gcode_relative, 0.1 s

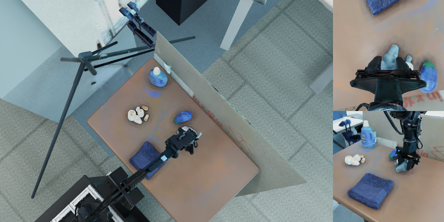R 404 -32 24, -1 -1 -100, 29 96 -1, 28. Camera 290 -56 1185, 12 13 -98, 72 -69 0

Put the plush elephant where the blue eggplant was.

G91 G1 X1.0 Y-0.1 Z1.2 A0.0 B-0.2 C-0.1 S39.6
